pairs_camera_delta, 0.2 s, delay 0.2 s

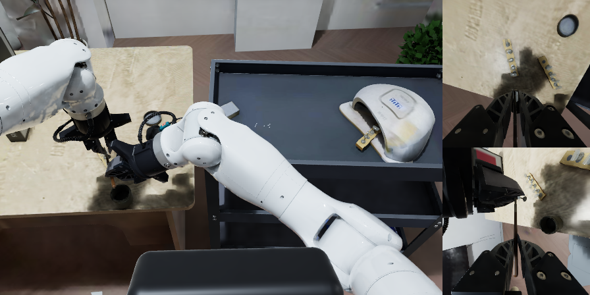R -237 56 802, -81 31 49, 58 51 63, 4. L -269 11 874, 0 58 81, 93 -30 22, 8. Camera 832, 1 -58 -82

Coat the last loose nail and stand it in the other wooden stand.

R: position x=+8 y=+14 z=-10 rotation rx=-0.2 ry=+0.3 rz=-0.1 grip=-4 | L: position x=+0 y=+0 z=+0 grip=-6
